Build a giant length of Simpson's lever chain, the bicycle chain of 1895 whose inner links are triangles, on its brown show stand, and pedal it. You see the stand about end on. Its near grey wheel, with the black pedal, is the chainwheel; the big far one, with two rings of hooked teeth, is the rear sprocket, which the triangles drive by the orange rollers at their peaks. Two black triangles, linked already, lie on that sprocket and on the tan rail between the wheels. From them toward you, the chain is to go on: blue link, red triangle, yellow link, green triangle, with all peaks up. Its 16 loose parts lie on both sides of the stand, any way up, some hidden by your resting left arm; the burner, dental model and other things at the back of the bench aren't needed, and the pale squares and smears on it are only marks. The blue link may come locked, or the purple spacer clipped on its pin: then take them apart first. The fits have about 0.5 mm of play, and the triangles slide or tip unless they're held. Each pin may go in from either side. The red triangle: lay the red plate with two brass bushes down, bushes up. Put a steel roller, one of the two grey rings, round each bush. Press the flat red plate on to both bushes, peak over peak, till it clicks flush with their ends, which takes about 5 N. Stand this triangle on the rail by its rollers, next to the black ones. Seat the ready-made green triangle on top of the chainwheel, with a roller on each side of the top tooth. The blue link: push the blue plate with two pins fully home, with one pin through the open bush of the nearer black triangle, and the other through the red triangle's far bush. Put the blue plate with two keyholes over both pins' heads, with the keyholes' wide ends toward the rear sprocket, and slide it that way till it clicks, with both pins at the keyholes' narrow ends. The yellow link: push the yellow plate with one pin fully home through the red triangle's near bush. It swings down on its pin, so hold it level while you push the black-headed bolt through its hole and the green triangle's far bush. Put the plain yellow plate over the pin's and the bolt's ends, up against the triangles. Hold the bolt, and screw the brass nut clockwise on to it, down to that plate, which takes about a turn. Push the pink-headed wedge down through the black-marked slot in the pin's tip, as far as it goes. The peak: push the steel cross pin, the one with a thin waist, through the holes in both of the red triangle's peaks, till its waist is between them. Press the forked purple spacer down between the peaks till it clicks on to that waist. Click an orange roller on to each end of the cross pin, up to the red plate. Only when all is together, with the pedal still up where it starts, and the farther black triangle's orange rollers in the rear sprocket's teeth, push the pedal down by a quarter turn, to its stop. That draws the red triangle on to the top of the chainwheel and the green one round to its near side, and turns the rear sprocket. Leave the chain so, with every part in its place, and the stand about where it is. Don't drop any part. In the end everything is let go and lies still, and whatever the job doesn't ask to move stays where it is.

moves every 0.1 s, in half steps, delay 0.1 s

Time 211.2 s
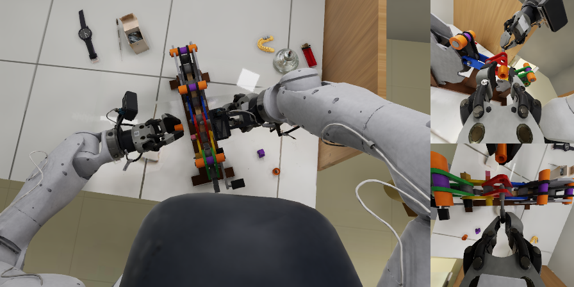C577 R506708314441581507476475594010e572599264 L479708307597499525521450416023e386675228

hold
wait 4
R496500498
R494500498
R494500498
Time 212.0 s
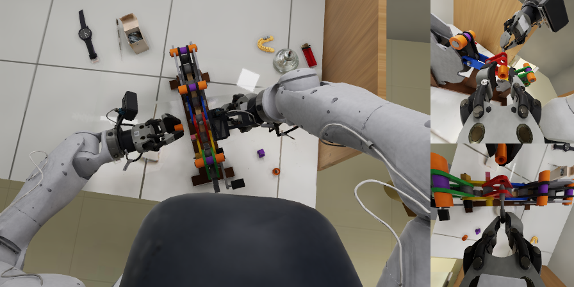C577 R505708314442581507476475594010e572599264 L479708307597499525521450416023e386675228

hold
hold
hold
hold
R496498500500500496491
